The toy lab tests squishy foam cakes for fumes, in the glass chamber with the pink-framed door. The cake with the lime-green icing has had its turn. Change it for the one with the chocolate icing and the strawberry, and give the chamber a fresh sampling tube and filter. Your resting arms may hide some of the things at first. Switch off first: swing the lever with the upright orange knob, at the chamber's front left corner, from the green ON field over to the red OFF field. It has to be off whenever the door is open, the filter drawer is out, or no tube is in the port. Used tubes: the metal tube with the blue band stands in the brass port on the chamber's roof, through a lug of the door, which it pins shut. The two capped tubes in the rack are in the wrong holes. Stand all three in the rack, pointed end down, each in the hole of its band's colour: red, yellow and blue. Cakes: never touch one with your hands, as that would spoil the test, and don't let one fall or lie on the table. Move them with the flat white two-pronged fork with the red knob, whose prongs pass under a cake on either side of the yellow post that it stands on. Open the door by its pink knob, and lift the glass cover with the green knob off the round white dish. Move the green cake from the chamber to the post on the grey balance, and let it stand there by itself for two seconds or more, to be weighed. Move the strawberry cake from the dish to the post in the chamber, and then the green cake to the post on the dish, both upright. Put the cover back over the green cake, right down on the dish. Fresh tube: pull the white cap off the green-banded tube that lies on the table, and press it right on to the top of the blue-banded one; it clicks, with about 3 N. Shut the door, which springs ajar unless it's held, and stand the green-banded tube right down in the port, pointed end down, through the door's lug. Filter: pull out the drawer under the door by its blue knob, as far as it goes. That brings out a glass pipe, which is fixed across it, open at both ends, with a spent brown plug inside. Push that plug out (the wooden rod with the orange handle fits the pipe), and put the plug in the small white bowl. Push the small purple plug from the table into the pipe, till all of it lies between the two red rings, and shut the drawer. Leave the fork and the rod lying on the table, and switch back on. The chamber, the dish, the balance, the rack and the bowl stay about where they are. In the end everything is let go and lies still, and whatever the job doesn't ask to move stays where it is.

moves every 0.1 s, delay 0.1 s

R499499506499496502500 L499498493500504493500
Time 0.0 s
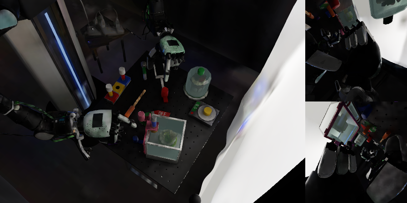C560 R469700339546566560413548513097 L506704402445553436552462423094

R497500514498492505500 L498495486500509486500
R496499515497491506500 L496492480499511484500
R497497515496491505500 L496492479499511484500
R492497514493490507500 L496493480500511484500
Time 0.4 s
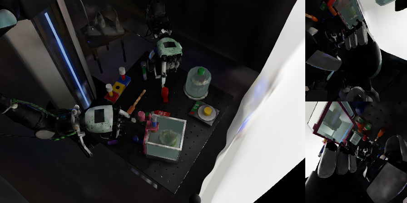C560 R468700343535569563410543503097 L505703398449564443534454418094

R488497514491488510500 L497493480500511484500
R485498509489490511460 L497493480500511484500
R484497503487493511460 L497493480499511483500
R482497512491499514461 L497493480499511483460
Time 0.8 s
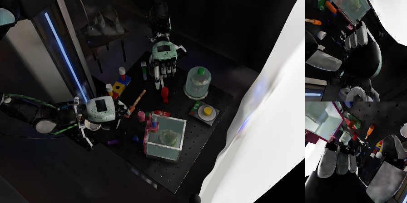C560 R463700349515579559406529485078 L503701390457575451509449414094

R482496522493504516476 L497494479500510484460
R485497531497508516493 L496495479500510484460
R490497532500510515500 L496496479499511484461
R491499536501511515500 L496498479499511484479
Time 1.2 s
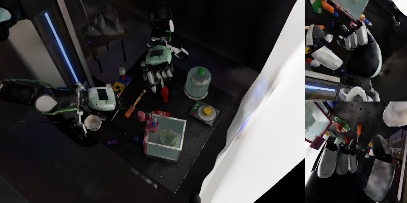C560 R456699358500584554401506491048 L502699383469584456484450415049

R491500538499509514500 L496500479500511484492
R495500528499504508500 L496500486500507490500
R498499530494502507500 L496501486499507490500
R497499534489504509500 L497504485500509487500
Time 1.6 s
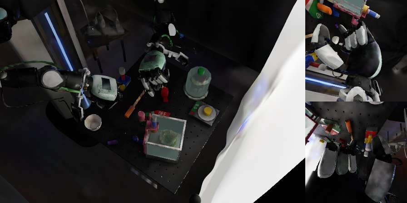C560 R453700369494583555401490504048 L500699377480589459464455419034

R499499528490501506500 L497503488500506491500
R501500530488495500500 L496504485500507490500
R502502523483495497500 L496507483500509486500
R504495525482496491500 L495508480500511484500
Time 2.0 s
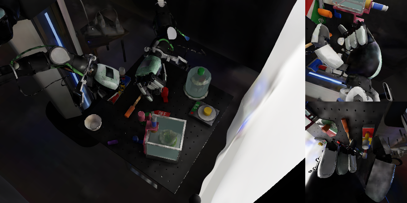C560 R453699376492591542402486511048 L500701372492592461448462423034

R506489534486496487500 L493508479500512484500
R503492527492495492500 L495505485500507491500
R499498516498496498500 L494505485500507491500
R499501506 L495507483500510487500
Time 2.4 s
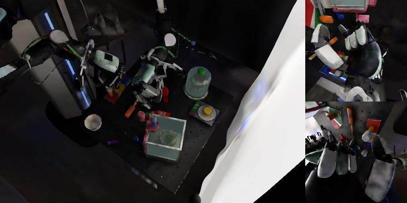C560 R455696385502596527400500509048 L499704366505592461433474431034

L495508481500510486500
L493507483500509488500
L493505486500508490500
L495503491500505495500
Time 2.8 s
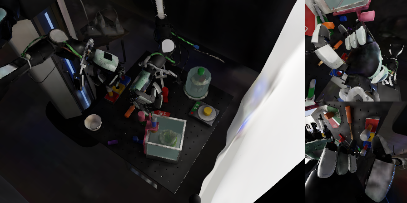C560 R455697386502596527400499508048 L498706360517590460421488440034

L497502493500503496500
L498503493500503495500
L497503493500504494500
L497503492500504494500
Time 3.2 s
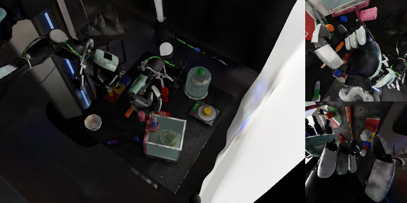C560 R455697386502596527400500508048 L497708357522588459417494444034

L497503492500505495500
L497502494500504496500
L498501497
hold
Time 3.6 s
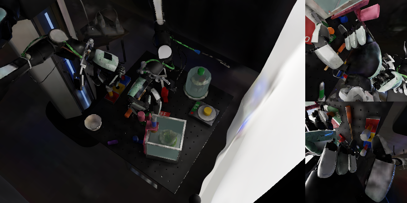C560 R455697386502596527400500508048 L496709355526587458414500448034

hold
hold
L501514500
L502527501
L506526509
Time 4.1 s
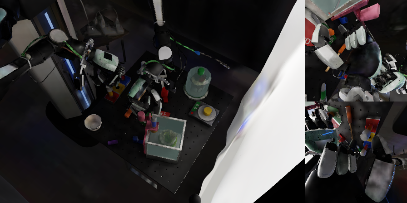C560 R455697386502596527400500508048 L497710354527586456414500449034

L508515516
L512504517
L517501517
L515501513
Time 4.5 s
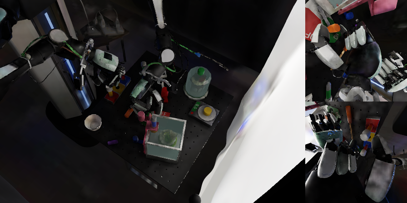C560 R455697386502596527400500508048 L498715358525586456413500450034

L517501510
L517501508
L517501508
L516501507500497499500
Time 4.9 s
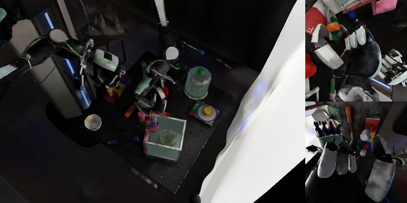C560 R455697386502596527400500508048 L502715361524587456413500451034

L515501505
L514501505
L514501504
L513501503
